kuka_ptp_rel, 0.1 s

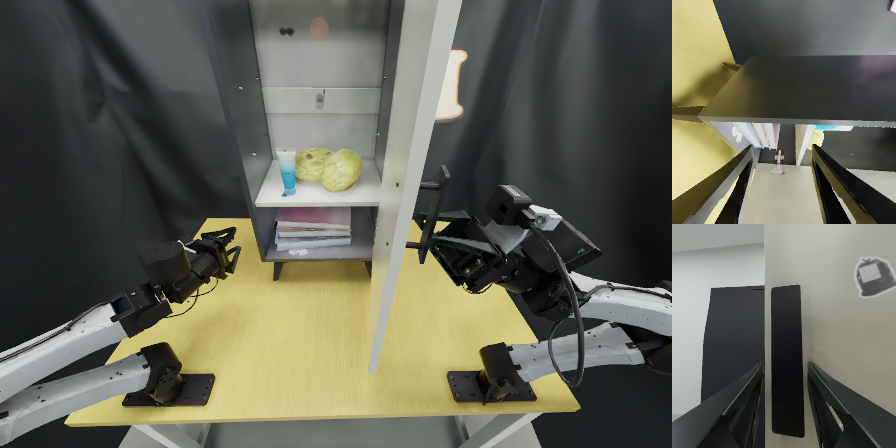R joints 83 42 50 22 -8 4, 11 -135 507, -3 87 50, 100 3 0, 47. L joints -42 35 28 3 -21 -92, 253 257 277, 93 -35 -8, 7 -2 100, 60. Camera -250 -5 723, 79 -1 -61, -1 -100 0

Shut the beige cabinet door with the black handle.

R: GRIP(46.1)
L: PTP_REL {A1 1.90, A2 -3.39, A3 -0.58, A4 -2.63, A5 2.07, A6 0.10}
L: GRIP(60.3)
